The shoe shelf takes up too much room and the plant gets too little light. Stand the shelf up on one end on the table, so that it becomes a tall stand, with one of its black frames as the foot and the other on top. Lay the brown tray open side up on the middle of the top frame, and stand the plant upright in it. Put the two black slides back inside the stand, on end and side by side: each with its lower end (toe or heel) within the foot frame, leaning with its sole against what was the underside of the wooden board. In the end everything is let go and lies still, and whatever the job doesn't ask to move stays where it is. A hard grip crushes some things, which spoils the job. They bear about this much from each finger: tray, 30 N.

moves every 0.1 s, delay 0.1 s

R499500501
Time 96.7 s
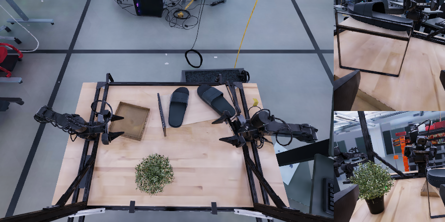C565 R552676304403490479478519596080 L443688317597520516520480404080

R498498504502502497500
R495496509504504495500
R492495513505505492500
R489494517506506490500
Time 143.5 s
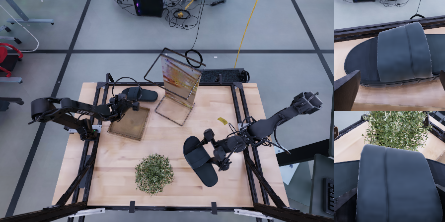C565 R532680278421559481454465582066 L438717371518554583598500479080

hold
R498500503502501501490
R490501511505505503490
R480503524509510505490
R473505537514515506490
R471505548518519507490
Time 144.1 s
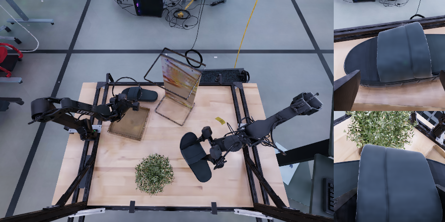C565 R525681286417555497466453581066 L438717371518554583598500479080

R472505557521523507490
R476504564523526505490
R483505568524528503490
R491504568524528501490
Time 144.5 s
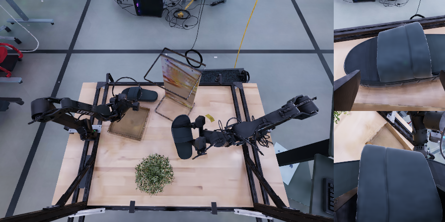C565 R516683311420542542497427568066 L438717371518554583598500479080

R500503566523528500490
R508504560521527498490
R513504551518525497490
R514503540514521496490
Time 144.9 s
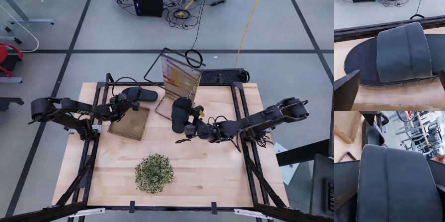C565 R517685335443525578516410541066 L438717371518554583598500479080

R513503529510516496490
R508502517506510498490
R503501507502504500490
hold
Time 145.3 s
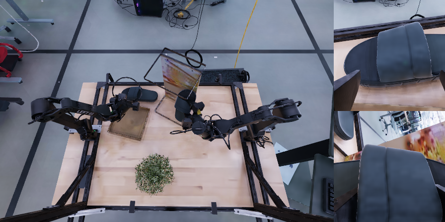C565 R521685343456519588518406529066 L438717371518554583598500479080

hold
hold
hold
R500502501
R500503502
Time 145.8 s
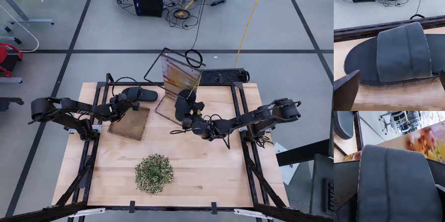C565 R521686343456519588518406529066 L438717371518554583598500479080

R499504503
R499503502
R499503502
R500504503
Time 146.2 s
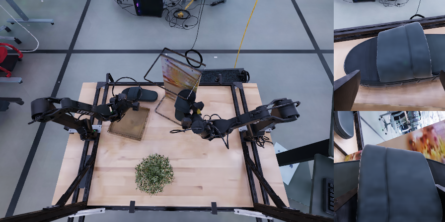C565 R520687344456519588519406529066 L438717371518554583598500479080

R500505503501500501490
R499503502
R499504502
R499503503
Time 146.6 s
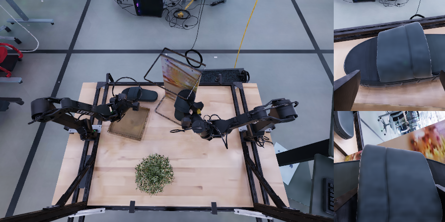C565 R520688345456518588519406528066 L438717371518554583598500479080

R500504503
R500503502
R500504503
R499504503500499500490
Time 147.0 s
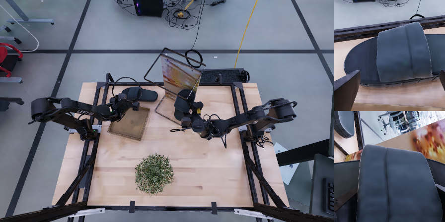C565 R520690346456518588520406529066 L438717371518554583598500479080

R499504503
R499503502
R499503501
R500505501
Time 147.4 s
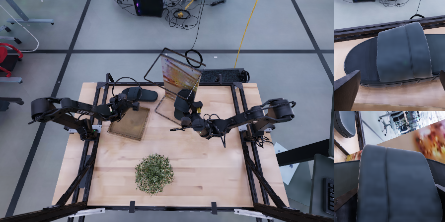C565 R520691347455518588519406529066 L438717371518554583598500479080

R500505501
R500505501
R500504500
R501504500
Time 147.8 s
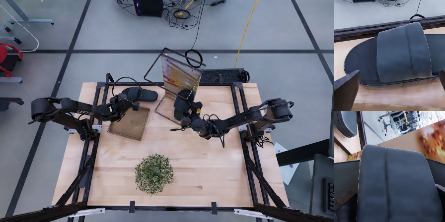C565 R520693347455518588520406529066 L438717371518554583598500479080

R500504500
R500505500
R500500500
R500500500
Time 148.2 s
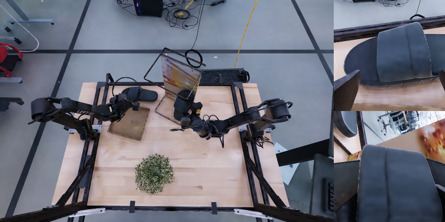C565 R520693347456517588521406529066 L438717371518554583598500479080

hold
hold
hold
R500501500500500500514
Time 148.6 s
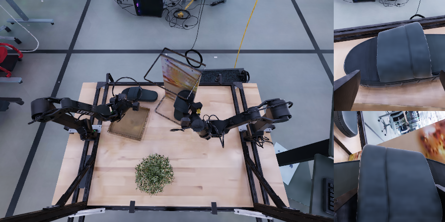C565 R520693347455517588520406529066 L438717371518554583598500479080

R500501500500500500514
R500501500500500500513
hold
hold
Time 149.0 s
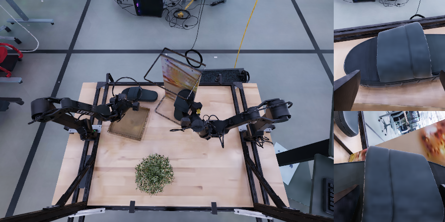C565 R520694347455518588520406529079 L438717371518554583598500479080

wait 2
R503499495 L500502504499501501500
R505498490 L502504509
R507497487 L502505512500502500500
R507496487 L502504511500503500500
